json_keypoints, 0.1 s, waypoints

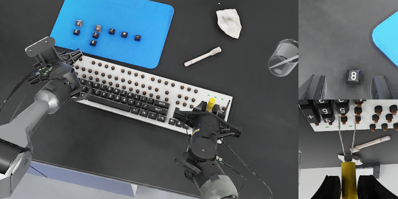R 457 -118 117, 79 -6 -61, 8 100 1, 13. L 531 341 42, 51 53 -68, 72 -70 -1, 38. Camera 114 -38 990, 36 8 -93, 21 -98 0
{"right": {"points": [361.5, -110.5, 190.1, 455.2, -134.7, 117.1, 457.9, -101.3, 117.3]}, "left": {"points": [470.1, 277.8, 123.6, 551.9, 320.9, 41.8, 510.5, 361.4, 42.2]}}

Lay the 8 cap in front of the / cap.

{"right": {"points": [361.4, -110.9, 190.0, 455.9, -128.6, 117.6, 457.6, -108.7, 117.6]}, "left": {"points": [486.8, 287.3, 107.6, 573.4, 329.4, 30.4, 535.8, 373.1, 33.6]}}
